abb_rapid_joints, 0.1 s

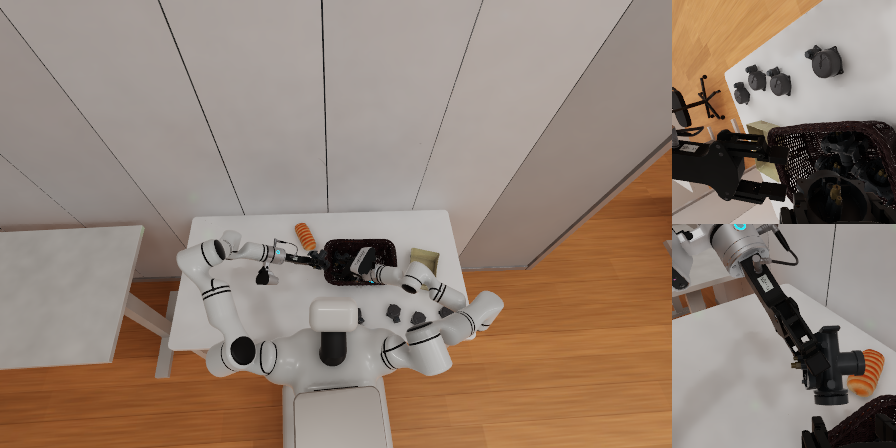R joints 23 77 -122 -119 58 41 1, 347 -42 233, 42 66 -62, 84 -54 0, 51. L joints -89 -67 35 -73 128 57 72, 369 41 236, 6 -81 -59, 34 57 -75, 54. Camera -190 -2 1444, 51 -3 -86, -5 -100 0
T_ROB_R: MoveAbsJ [23.1,76.8,-121.8,-119.2,57.7,41.1,1.5], vmax, fine, tool0;
T_ROB_R: g_MoveTo 51.3;
T_ROB_L: MoveAbsJ [-88.6,-67.5,35.0,-72.7,128.3,57.2,72.1], vmax, fine, tool0;
T_ROB_L: g_MoveTo 53.9;

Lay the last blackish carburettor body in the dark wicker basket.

T_ROB_R: MoveAbsJ [24.2,77.8,-122.5,-117.8,57.9,40.5,0.3], vmax, fine, tool0;
T_ROB_R: g_MoveTo 51.1;
T_ROB_L: g_MoveTo 12.8;
